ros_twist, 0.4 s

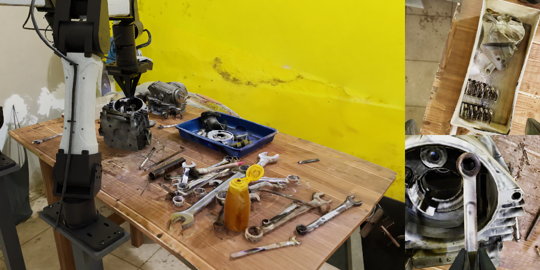R 315 -29 177, 5 2 -100, 32 -95 -1, 7. L 393 333 209, 43 8 -90, 21 -98 1, 69. Camera -311 -797 463, 72 57 -39, 63 -78 1

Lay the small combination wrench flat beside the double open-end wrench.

right_twist: {linear: {x: -0.100, y: 0.272, z: -0.051}, angular: {x: -0.02, y: -0.04, z: -0.29}}
right_gripper: {position: 0.000}
left_twist: {linear: {x: -0.011, y: 0.014, z: 0.011}, angular: {x: 0.00, y: 0.00, z: 0.05}}
left_gripper: {position: 0.068}
